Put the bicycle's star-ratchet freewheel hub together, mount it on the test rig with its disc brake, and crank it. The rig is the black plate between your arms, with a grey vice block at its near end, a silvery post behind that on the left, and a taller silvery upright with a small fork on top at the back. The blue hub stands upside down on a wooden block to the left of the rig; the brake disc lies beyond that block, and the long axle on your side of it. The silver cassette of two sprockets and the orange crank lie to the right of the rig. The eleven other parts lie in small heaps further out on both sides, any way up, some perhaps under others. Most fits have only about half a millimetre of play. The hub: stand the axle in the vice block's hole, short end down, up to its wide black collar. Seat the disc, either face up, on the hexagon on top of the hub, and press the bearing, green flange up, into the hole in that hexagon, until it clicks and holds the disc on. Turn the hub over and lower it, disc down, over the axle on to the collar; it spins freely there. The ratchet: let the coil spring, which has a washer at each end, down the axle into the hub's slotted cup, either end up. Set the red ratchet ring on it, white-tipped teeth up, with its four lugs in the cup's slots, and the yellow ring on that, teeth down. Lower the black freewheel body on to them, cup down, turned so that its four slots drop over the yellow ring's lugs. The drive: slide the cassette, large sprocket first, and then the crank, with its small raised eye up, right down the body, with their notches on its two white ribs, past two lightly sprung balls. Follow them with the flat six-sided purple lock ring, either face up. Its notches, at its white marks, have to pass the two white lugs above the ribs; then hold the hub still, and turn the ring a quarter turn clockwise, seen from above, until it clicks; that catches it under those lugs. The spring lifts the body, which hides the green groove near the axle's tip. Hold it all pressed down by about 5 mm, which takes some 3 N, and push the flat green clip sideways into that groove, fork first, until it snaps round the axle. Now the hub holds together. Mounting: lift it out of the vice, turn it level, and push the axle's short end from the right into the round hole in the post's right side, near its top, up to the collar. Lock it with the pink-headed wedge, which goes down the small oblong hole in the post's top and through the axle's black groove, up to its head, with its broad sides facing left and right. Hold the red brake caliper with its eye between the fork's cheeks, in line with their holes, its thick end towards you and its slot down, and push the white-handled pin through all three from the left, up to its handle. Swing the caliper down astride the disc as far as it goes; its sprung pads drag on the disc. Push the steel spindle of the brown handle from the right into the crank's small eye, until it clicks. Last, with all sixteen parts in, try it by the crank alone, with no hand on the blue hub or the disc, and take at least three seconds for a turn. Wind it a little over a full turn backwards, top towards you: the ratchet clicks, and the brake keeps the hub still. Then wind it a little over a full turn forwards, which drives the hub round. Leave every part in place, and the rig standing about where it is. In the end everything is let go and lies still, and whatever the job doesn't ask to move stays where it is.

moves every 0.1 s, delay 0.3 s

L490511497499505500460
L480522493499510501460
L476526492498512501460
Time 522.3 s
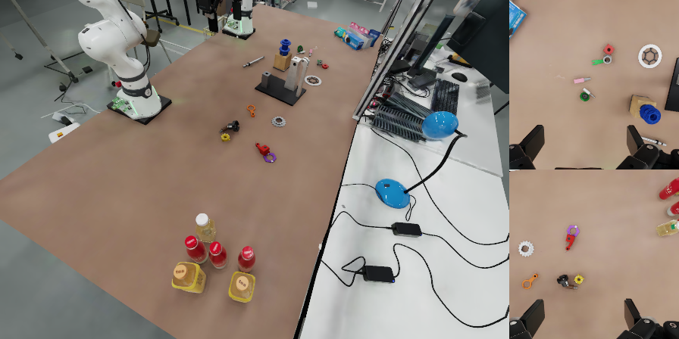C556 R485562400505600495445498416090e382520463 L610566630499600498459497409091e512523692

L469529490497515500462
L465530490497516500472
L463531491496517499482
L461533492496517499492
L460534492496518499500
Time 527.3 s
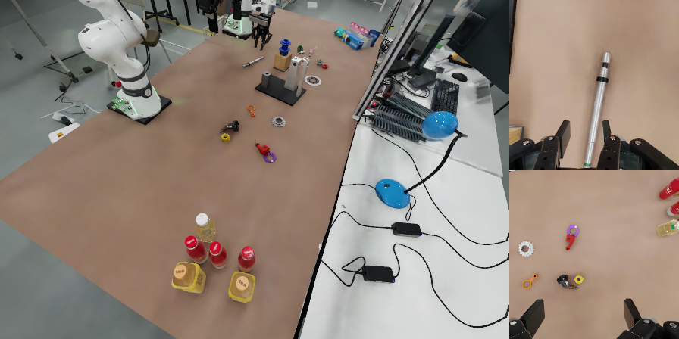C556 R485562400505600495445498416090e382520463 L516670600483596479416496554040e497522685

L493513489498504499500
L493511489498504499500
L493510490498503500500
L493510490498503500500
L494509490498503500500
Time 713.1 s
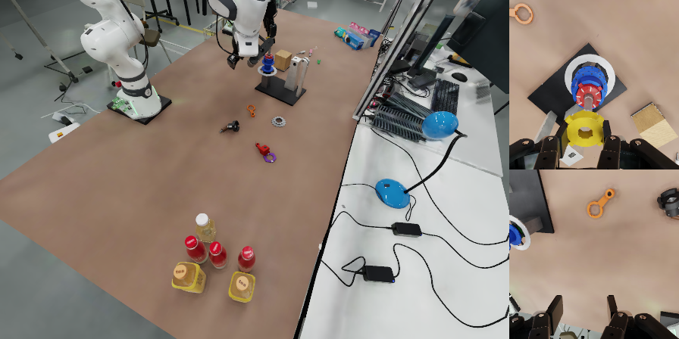C556 R488622471483584551443533425054e391521465 L529627532522597509471498596040e493545644

R501498501 L500500502
R501498501 L499500502
R501498501 L500502502500502500490
L500505502500504501490
L501508502500506501490
L501510501500507501490
L501508500499506501490
L501505499498504500490
L500502499498502500490
hold
L500502499
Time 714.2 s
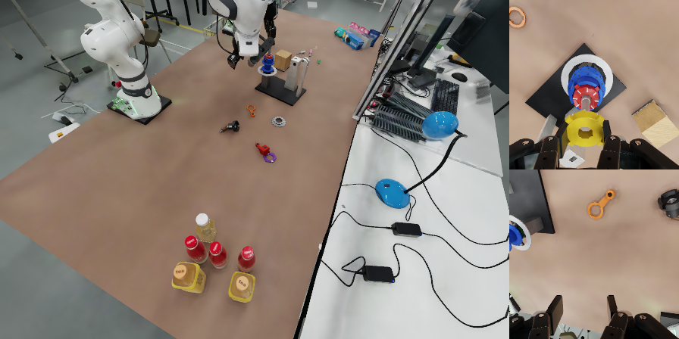C556 R488621471483584551443534425054e391521465 L529629533522597509477496597040e494545644

L500504500
L500506500
L500507501
L500510500
L501512500
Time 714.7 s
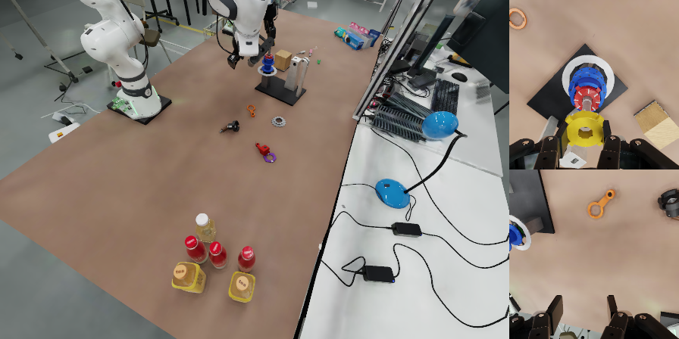C556 R488621471483584551443534425054e391521465 L529630532522597509478496597040e494545644

L501516500
L501519500
L501521499
L501520499
L501518498
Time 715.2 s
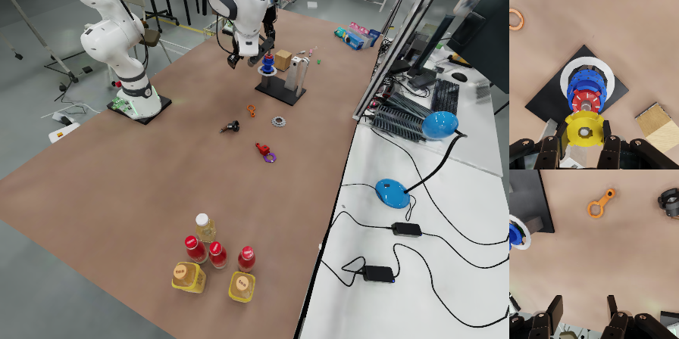C556 R488621471483584551443533425054e391521465 L529633533521597508478496598040e494545644

L501514498
L501513498
L501512497
L501510498
L501509498
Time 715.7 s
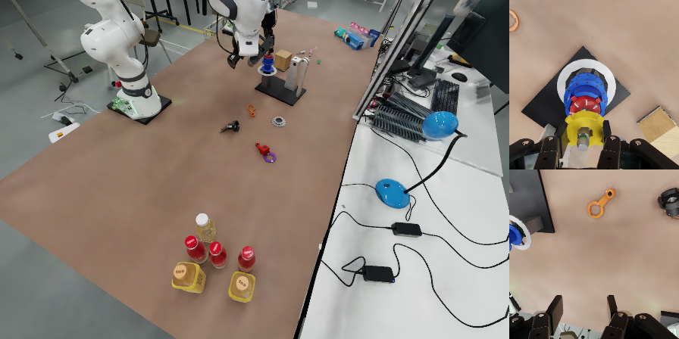C556 R488621471483584551443533425054e391521465 L529638533521597508479497598040e494545643

L501507498
L501506498
L501509498
L501512498
L501511498
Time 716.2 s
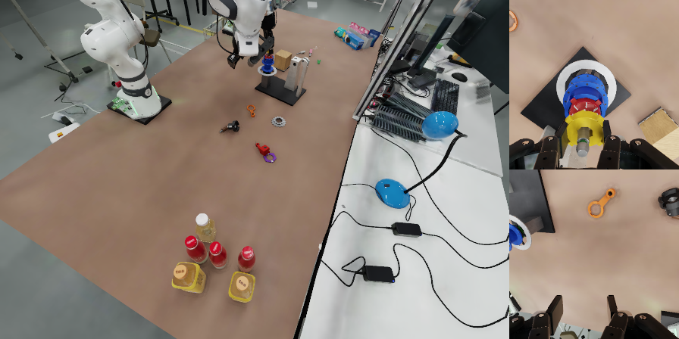C556 R488621471483584551443534425054e391521465 L529640533521597508479497598040e494546643

L502507498
L502504498
L501502499
L501502499
L501502499
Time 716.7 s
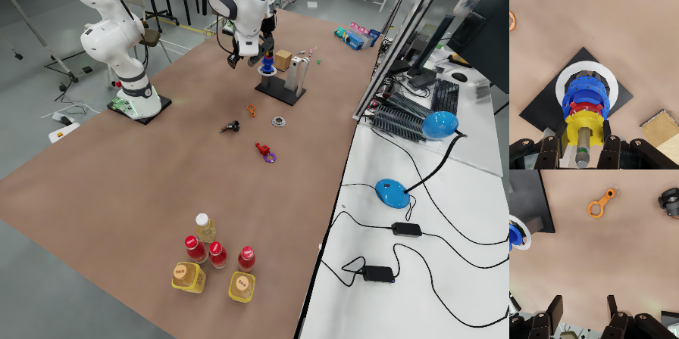C556 R488621471483584551443534425054e391521465 L529643533521597508479497598040e494546643

L501502499
hold
hold
hold
hold
R498513492498500493500 L500500500500501500515
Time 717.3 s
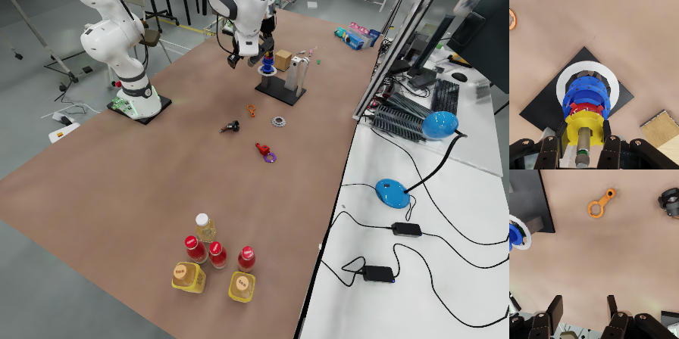C556 R488621471483584551443534425054e391521465 L529643532522597507478497598040e494546642

R497526484497499486500 L500500500500501500515
R495529484497499485500 L500500500500501500515
R489535481496498482524 L498485499500500500508
R486537479494497479524 L496469499
R486530482494497481520 L495465499
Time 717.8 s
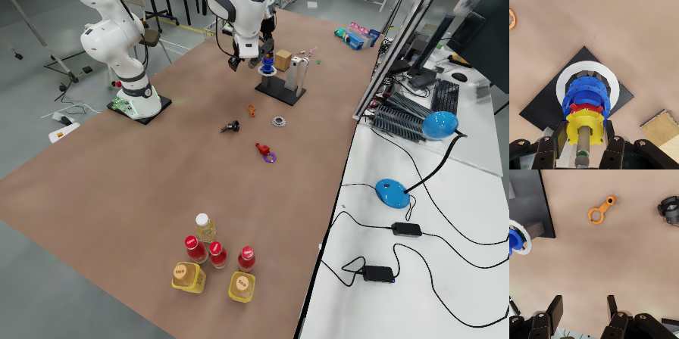C556 R489624469487585550444536425054e390521465 L529643532522597508478497598051e494546642

R484530482494497480510 L501459510499495500500
R484530481493497480500 L508456521498491501500
R485529480493498480500 L511459527498489501500
R484531479492497481500 L518465537498488502500
R484531478491497480500 L522472545498488502500
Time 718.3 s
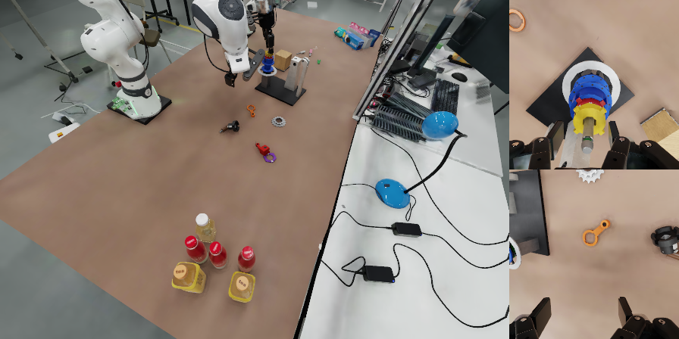C556 R489637463503588547453543423078e386520465 L529637531522597506477500597054e494545644

R485530479490497481500 L523479548498488502500
R484531479489497481500 L524484550497488502500
R484531480489496482500 L524487550496487502500
R484530479489496482500 L523489549496487502500
R484531478488496483500 L524491550496487502500
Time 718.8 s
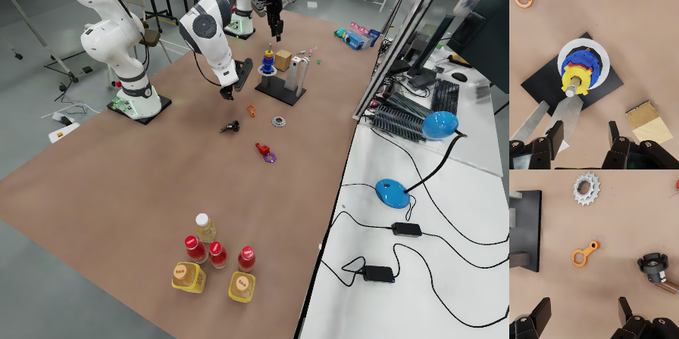C556 R487648456522588542463547420078e383520466 L537627541520598505463502593054e496537653

R485533476487496483500 L524492550495487502500
R485535475486496485500 L524493549495488502500
R485536475486496486500 L524494549495488503500
R485536475485496487500 L523494549495487503500
R485535475485497488500 L523495548495487503500
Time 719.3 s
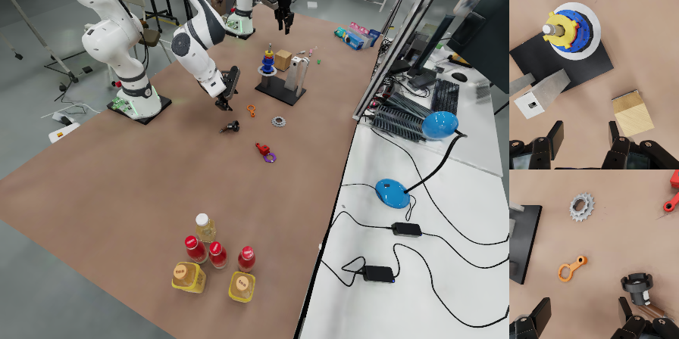C556 R485658450542584535474547416078e385520465 L547625556518598504449505586054e499530664

R486534477485497490500 L523495548495487502500
R487533478486497491500 L523495547495487502500
R490530480487497492500 L521495544495488502500
R492523484490496494500 L514495534496491502500
R495518487492497496500 L511495529496492502500
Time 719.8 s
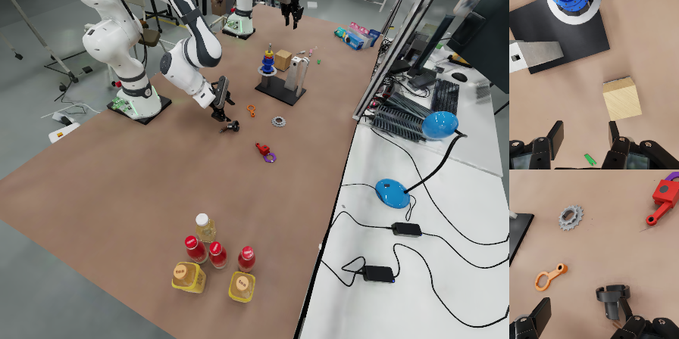C556 R483669444557578525483541411078e393522462 L558624571515599503436508576054e502525676

R497514490493497497500 L509496525496493502500
R498512492494498498500 L509496523497493502500
R497511493494498499500 L509496521497494502500
R495510494495498500500 L508495518497495502500
R494509495495498500500 L506495515497496501500
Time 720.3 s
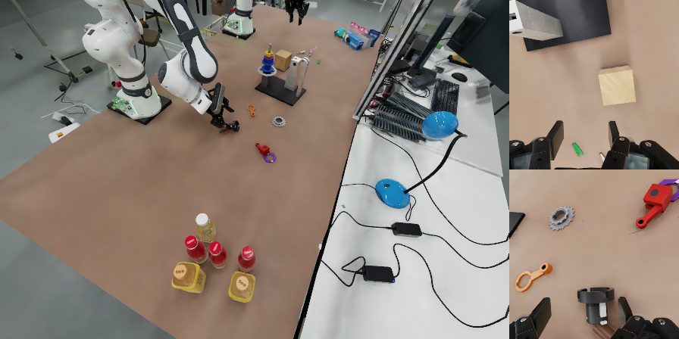C556 R483676441562576520486536408078e401524459 L565624582514599501428509568054e503523684

R493508495496497500500 L505496513498496501500
R493508496496497500500 L504496512498496501500
R493508495496498500500 L504496512498496501500
R492508495495498500500 L505496512498497501500
R492507495496498500500 L503495510498497501500
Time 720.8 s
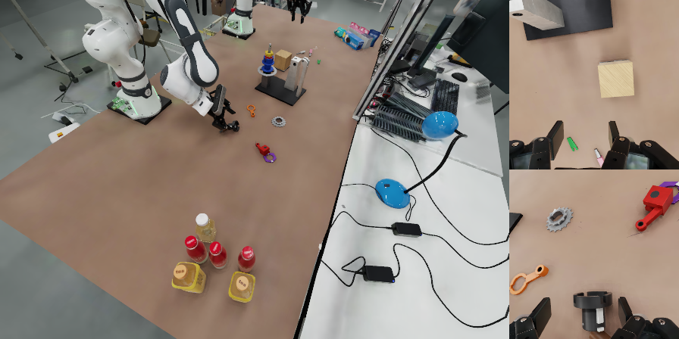C556 R485678440563575519487535407078e404526459 L568624587512599500424509565054e503522687

R491506495496498500500 L502495508
R491504495496498501500 L500495506
R490504495496498501500 L500496505
R490503495496498501500 L500496504
R490503495497499501500 L500496504
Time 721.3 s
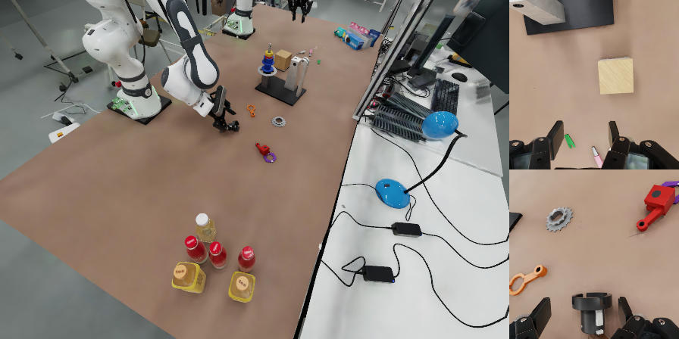C556 R485679441564574519487535407078e405526458 L570624589512599500423509562054e504522689

R491503497 L499497502
R492502499 L498498501
R495501501 L498500499
R497500502 L498501498
R499499502 L499501498
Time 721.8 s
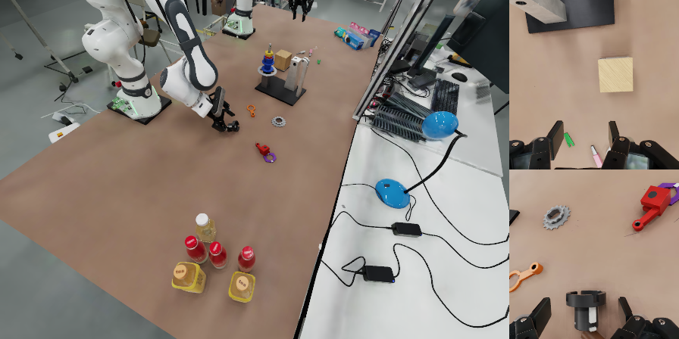C556 R484680439564575518489532406078e405526458 L570623591512599499422510561054e504521690

R500498502
R500498501
R500497501 L502500500
R501497500 L502500500
R501497500
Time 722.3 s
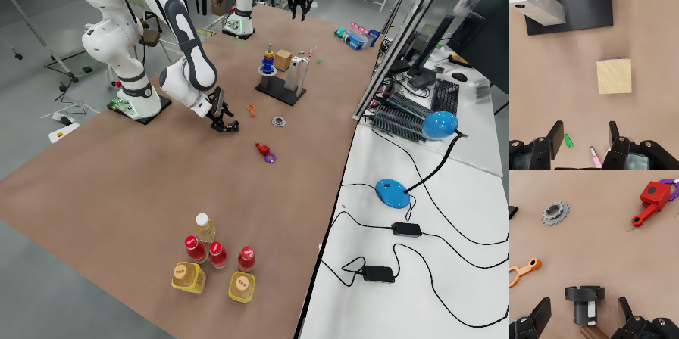C556 R483681439563576518489531406078e405526458 L569623590511599498422510562054e504521691

R501497500
R500498500
hold
hold
hold
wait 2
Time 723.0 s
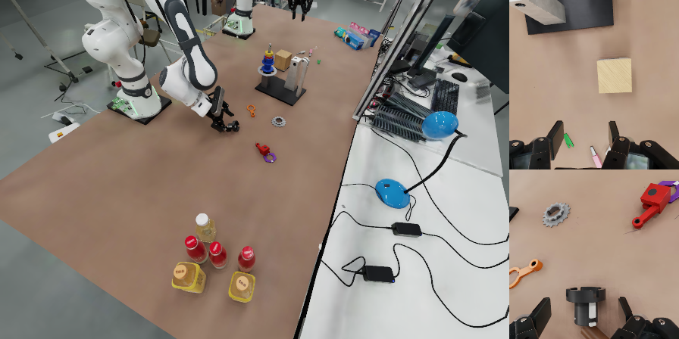C556 R483680439563576517489531406078e405526458 L569623590511599499422510561054e504521691

hold
R506505502
R510510503501500499500
R512512503
R514515502502498499500
R516517501
R516518500
R515518500
R514517500
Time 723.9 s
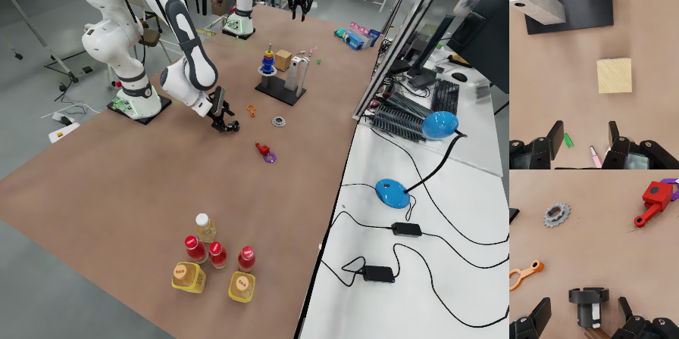C556 R484681440564575518488533406078e406527458 L569623591511599499422510561054e504521691

R514516501
R514516501
R513514501
R511513501
R509511500
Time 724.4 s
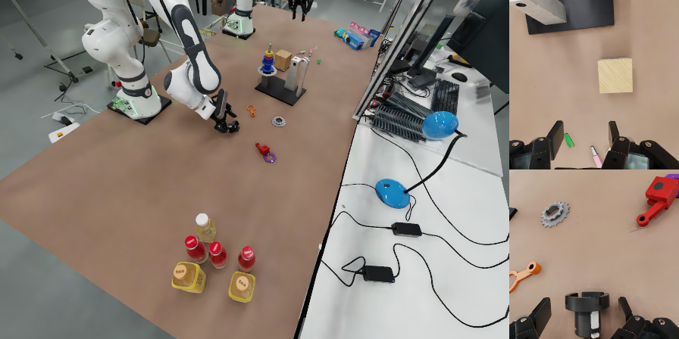C556 R487684441563575519488534407078e410529457 L570623590512599499422510561054e504521691

R508510500
R508509500
R508508500500498498460
R507508500500498499460
R504507499500499500460
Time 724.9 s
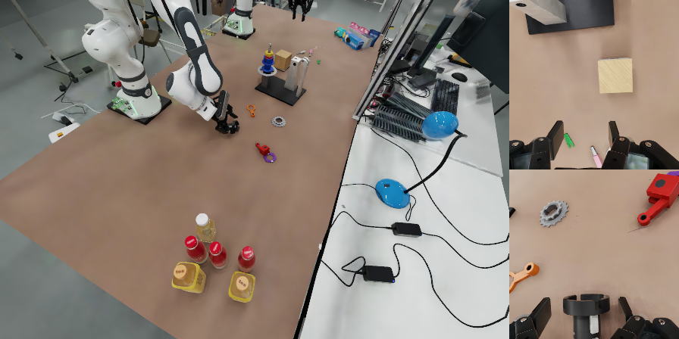C556 R488685441563575519488534407078e412530456 L570623590512599499422510561054e504521691

R502504498500500500460
R500501498500500500460
R499501499500500500460
R498501500500500500460
R498501500
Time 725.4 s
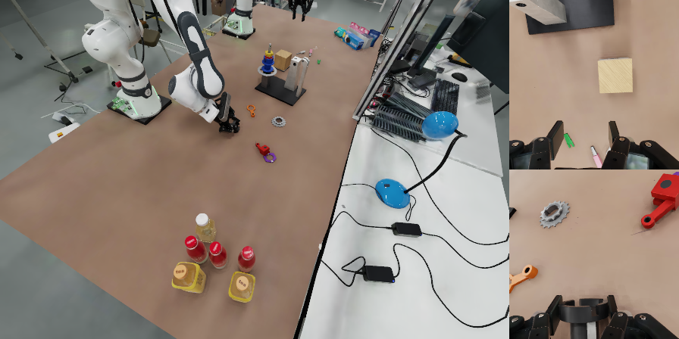C556 R490687441564574520490534407054e414531455 L570623590512599499422510561054e504521691

R498501500
R498501500
R498501500
R498501500
R498501500
R498501500
R498501500
R498501500
R498501500
R498501500
R498501500
R498501500
R498501500
R498501500
R498501500
R498501500
R498487501501500501490
R499472503503501502490
R503461512510504504490
R508450521517506505490
R516445532522508506490
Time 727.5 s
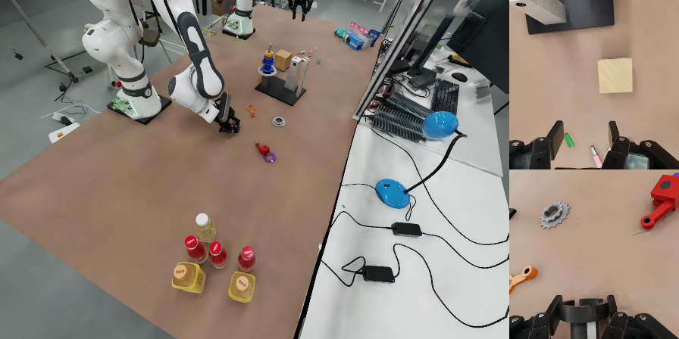C556 R490687441564574520490534407054e414531456 L570623590512599499422510561054e504521691

R519445540524509507490
R519449544524509508490
R519452546524509509490
R514462535518506507490
R515462536518506507490
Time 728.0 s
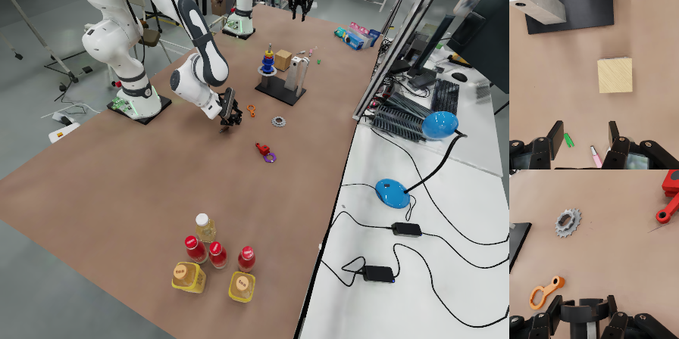C556 R493677448561573531479552417054e408527458 L570623590512599499422510561054e504521691

R517461537520507508490
R515466530516505506490
R518463533517505508490
R520461537519506509490
R518465530515505507490
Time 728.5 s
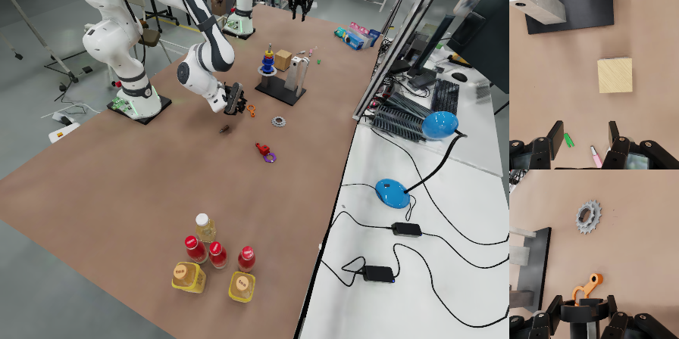C556 R497669460556571543466567434054e403525461 L570623590512599499422510561054e504521691

R519463533516505509490
R520461537518505511490
R517465530515504509490
R519463533516504510490
R519461537518505512490
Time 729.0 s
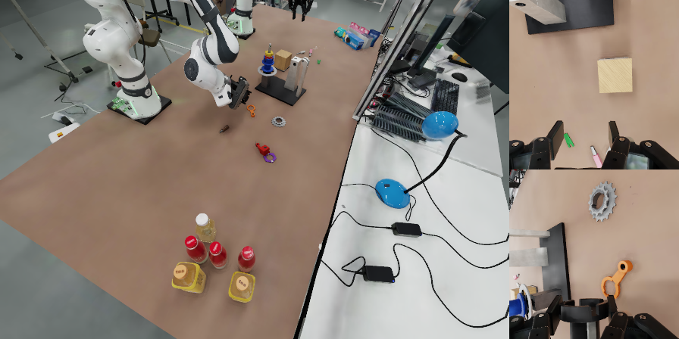C556 R501663471553567553454574451054e402525463 L570623590512599499422510561054e504521691

R516465530514504510490
R517464533515504512490
R518462537517504514490
R515467531513503512490
R517466533514503513490
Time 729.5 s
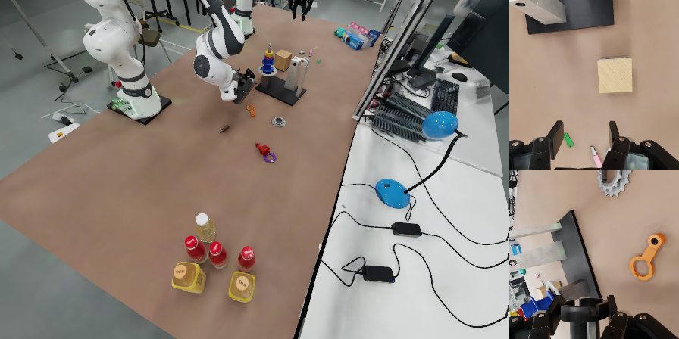C556 R506656481549562562443576469054e402525463 L570623590512599499422510561054e504521691

R518465537516503516490
R515469531513502513490
R517469533514502515490
R518468537515502517490
R515473530512501514490
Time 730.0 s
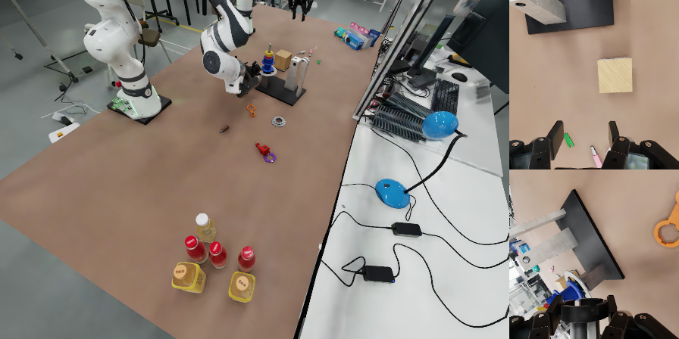C556 R510649491544556570431571486054e402525464 L570623590512599499422510562054e504521691

R517471534513501516490
R518469537514501518490
R515473531511500515490
R516472533511500516490
R516470535512500518490
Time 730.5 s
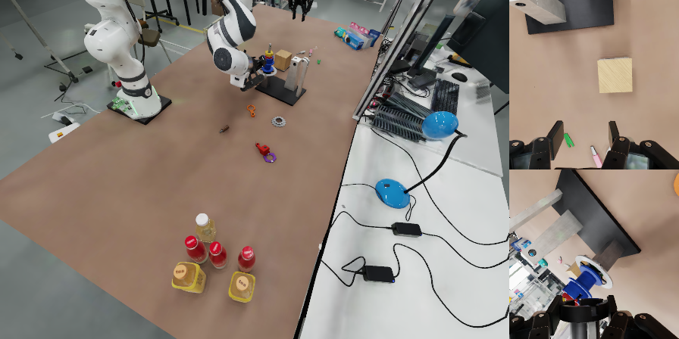C556 R514642501538550578420560500054e405526465 L570623590512599499422510562054e504521691

R516468537514500520490
R517467538513499520490
R516469536512499520490
R515471534511498519490
R514473532509498518490
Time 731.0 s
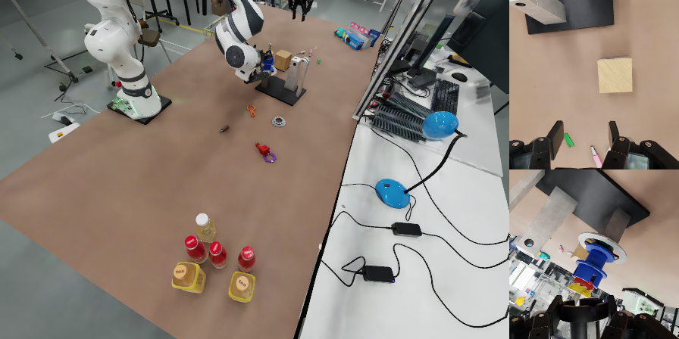C556 R519635512532543585411544511054e408527465 L570623590512599499422510562054e504521691

R513474529508498516490
R512475528508498516490
R511475528507497515490
R511475529507497516490
R511476530507497516490
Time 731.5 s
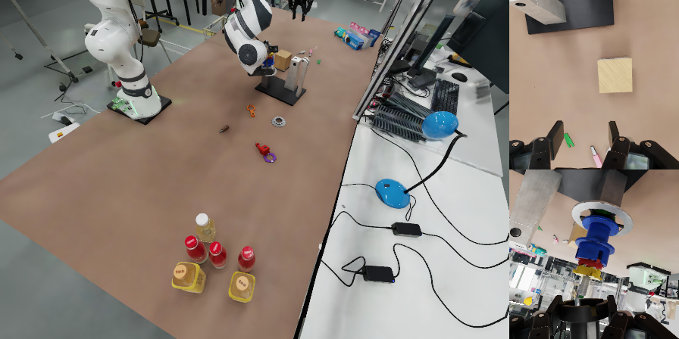C556 R523630521525536590405525517054e413530465 L570623590512599499422510562054e504521691

R508479524505497513490
R507485522505497513490
R506490520505497513490
R506492519505496513490
R505494516503496510490
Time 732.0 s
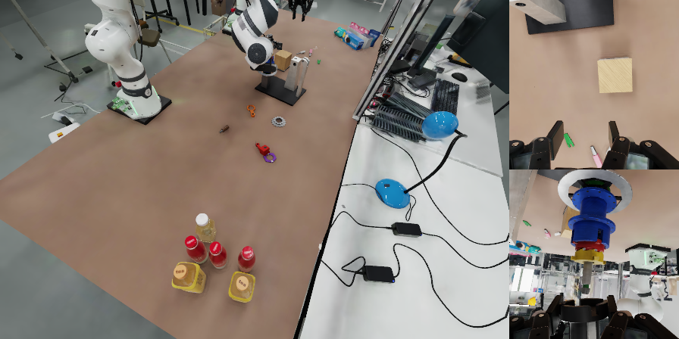C556 R527626529520531593402510518054e418532466 L570623590512599499422510562054e504521691

R504495512502497507490
R502495510500497505490
R501494509500497504490
R501493508500497504490
R500494508500497504490
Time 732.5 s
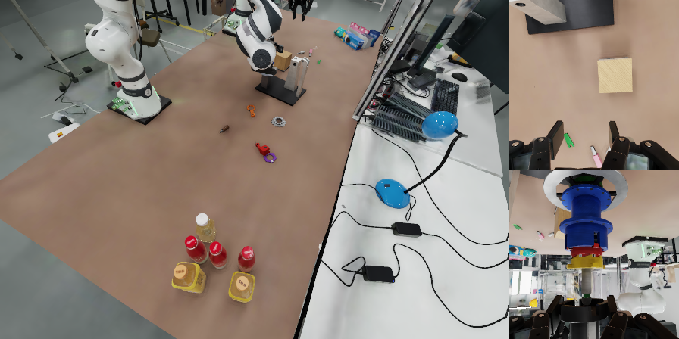C556 R528629532517528594402501518054e422535466 L570623590512599499422510561054e504521691

R500494508499497504490
R500494507499498504490
R500494507499498504490
R500494507499498504490
R500494507499498504490
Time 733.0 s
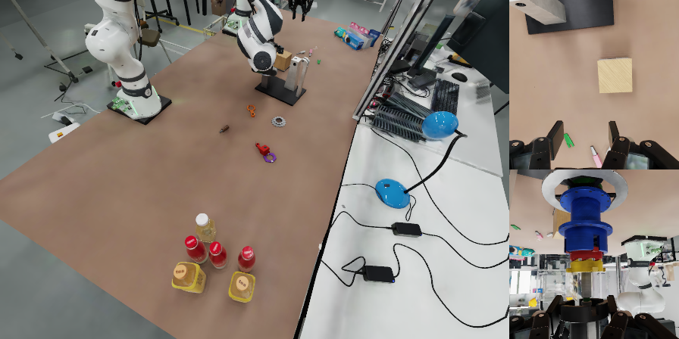C556 R528630532516527595401500517054e424536465 L570623590511599499422510561054e504521691

R500494506499498503490
R500494505499498502490
R501494502
R501494500
R501496499
R500498498
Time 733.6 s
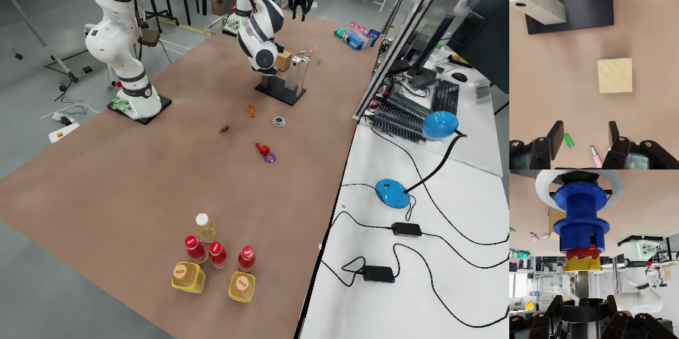C556 R528630534513528595401498515054e424537466 L570623590511599499422510561054e504521691

R499499498
R499499498
R499499498
R499499498
R499499499
R498499499
R498499500
R498499500
R498499500
R498500501500504500490
R498502502500507500490
R498502502500507500490
R498501502501506500490
R499500502501505499490
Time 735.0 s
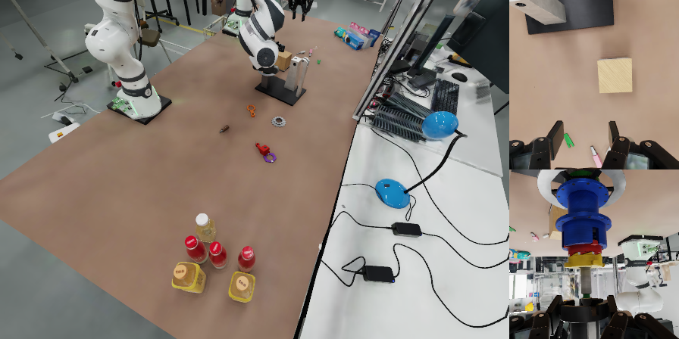C556 R529629534514529595401497515054e424537466 L570623590511599499422510561054e504521691

R501500501501504498490
R502502501500504498490
R502504501500504498490
R501505501500503498490
R501506502
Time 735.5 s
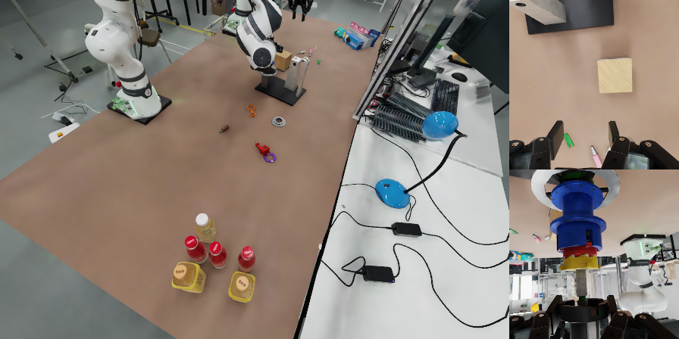C556 R528629534516528594402496518054e423536466 L570623590511599499422510561054e504521691

R501509502
R501513501
R501518501
R502523501
R502524501
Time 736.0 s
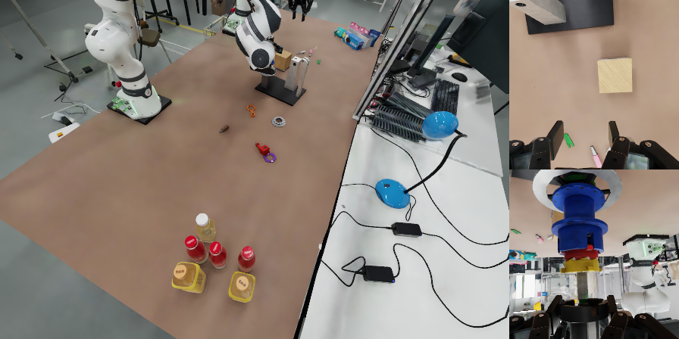C556 R528630534518528594402496520054e423536466 L570623590511599499422510561054e504521691

R502525501
R501522500
R501517500
R501514500
R501512500
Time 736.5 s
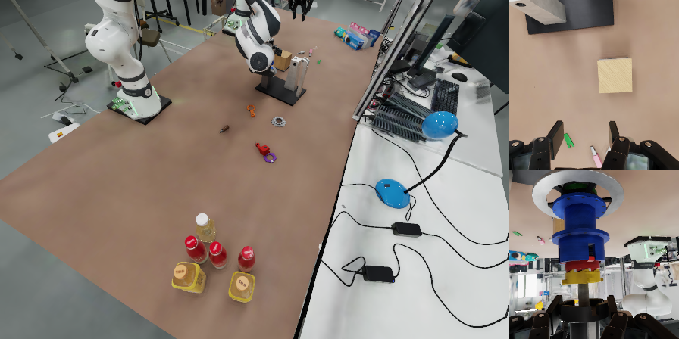C556 R528633534519528594402497521054e424536466 L570623590511599499422510561054e504521691

R501513500
R501513500
R501512500
R501509500
R500506500
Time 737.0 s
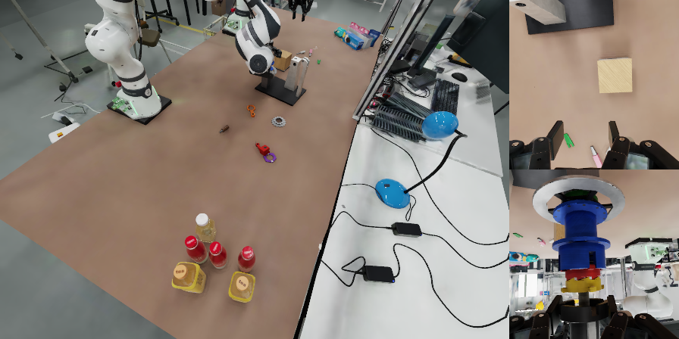C556 R528636534520528594402497521054e425537466 L570623590511599499422510561054e504521691

R499504499500502500490
R500503500500501500490
R501502501500499500490
R502501501
R503500501499497500490
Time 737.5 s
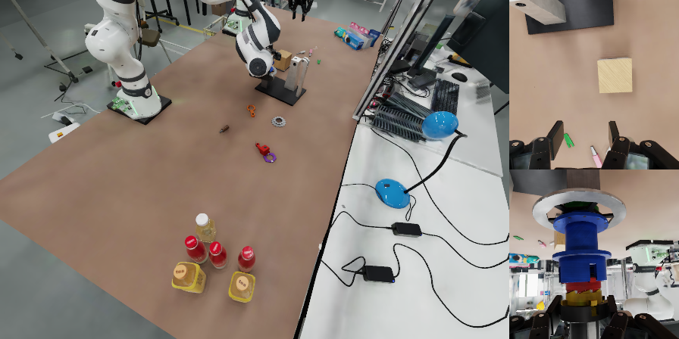C556 R528639534520528594402497522054e426539466 L570623590511599499422510561054e504521691

R502503501
R502505501499498500490
R501507501
R501508500500499500490
R501506500
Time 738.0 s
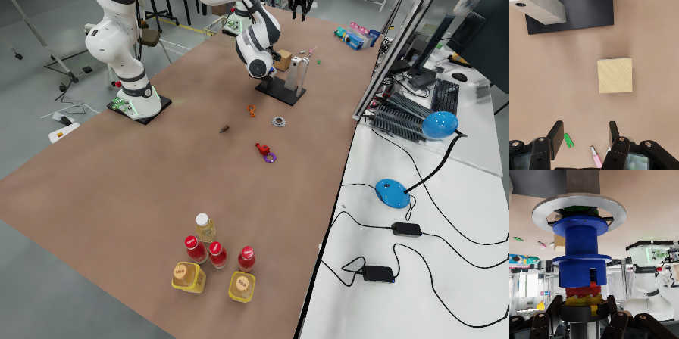C556 R528640534520528594402497522054e427539465 L570623590511599499422510561054e504521691

R501505500
R501504500
R501503500
R501503500
hold
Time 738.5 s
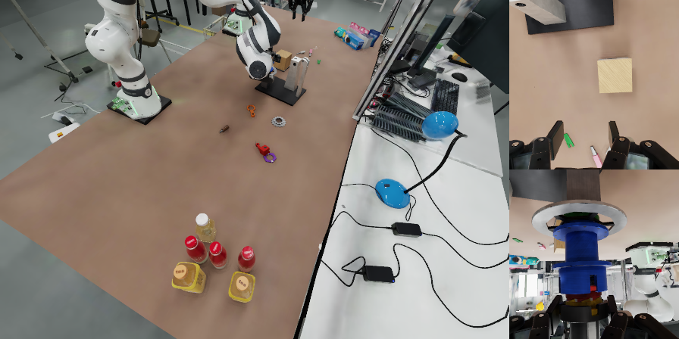C556 R528641534520528594402497521054e428540465 L570623590511599499422510561054e504521691

hold
hold
hold
hold
R499497500
